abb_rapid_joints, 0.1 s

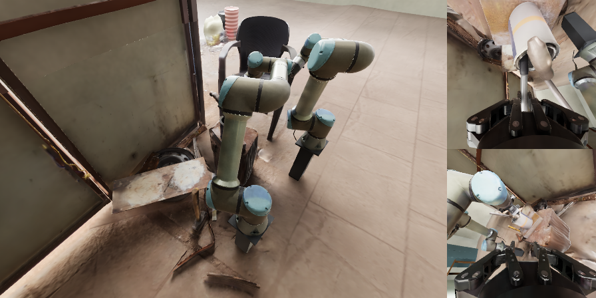R joints 32 -103 116 -50 -57 83, 325 -332 291, 13 86 -50, 43 -50 -75, 48. L joints 26 -56 64 -43 -57 -147, 475 19 266, 18 87 -47, -94 29 17, 18. Camera -130 691 919, 44 -50 -75, -75 -66 0
T_ROB_R: MoveAbsJ [31.5,-103.5,116.5,-50.2,-56.6,83.3], vmax, fine, tool0;
T_ROB_R: g_MoveTo 48.3;
T_ROB_L: MoveAbsJ [26.4,-55.7,63.9,-42.8,-56.6,-147.4], vmax, fine, tool0;
T_ROB_L: g_MoveTo 17.8;

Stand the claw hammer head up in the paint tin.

T_ROB_R: g_MoveTo 48.9;
T_ROB_L: MoveAbsJ [26.4,-54.2,63.2,-42.9,-57.0,-145.5], vmax, fine, tool0;
T_ROB_L: g_MoveTo 0.0;
